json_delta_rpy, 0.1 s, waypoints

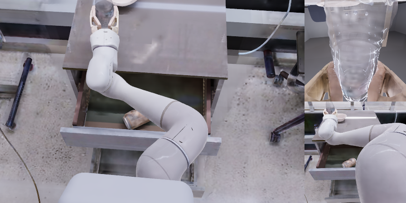R 811 171 167, 98 13 15, -14 99 5, 58. Camera -53 -69 1121, 48 4 -88, 9 -100 0

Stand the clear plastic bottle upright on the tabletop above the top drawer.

{"arm": {"position": {"x": 6.9, "y": 20.3, "z": -31.6}, "rotation": {"roll": -1.5, "pitch": -7.7, "yaw": 1.2}, "grip": 0.10}}
